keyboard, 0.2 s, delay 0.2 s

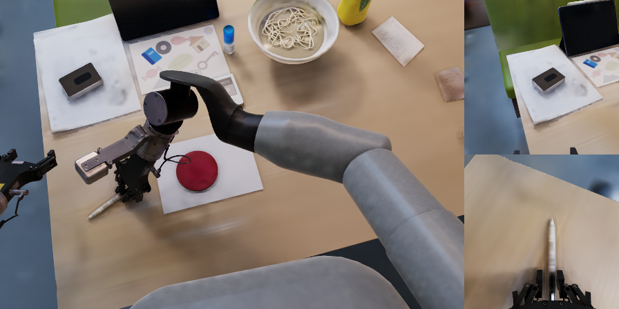R -229 801 208, -49 77 -41, -64 1 77, 19. L -392 710 257, 4 62 78, 100 -2 -4, 71. Camera 815, 0 94 34, 100 0 0

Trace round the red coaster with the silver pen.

R> a1 f1 e1 x8
